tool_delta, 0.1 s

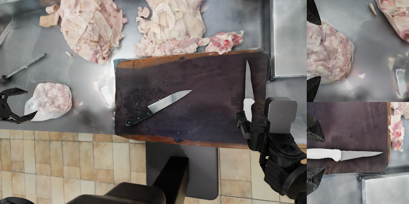R 144 627 -45, 0 93 37, 100 0 0, 51. L -774 612 -7, 23 94 26, 41 15 -90, 95. Camera 750, -30 95 -2, 95 30 0

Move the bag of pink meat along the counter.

R500500500500500500501 L487505501485491519500
